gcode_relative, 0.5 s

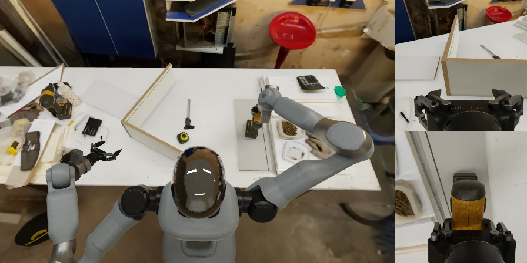R 509 -319 212, 33 -7 -94, 20 98 0, 54. L 303 446 229, 74 -34 -58, -42 -91 0, 102. Camera -143 -5 1230, 47 2 -88, 2 -100 -1

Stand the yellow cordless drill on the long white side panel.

T1 G91 G1 X0.1 Y-0.6 Z-8.9 A0.0 B0.0 C0.0 S12.8
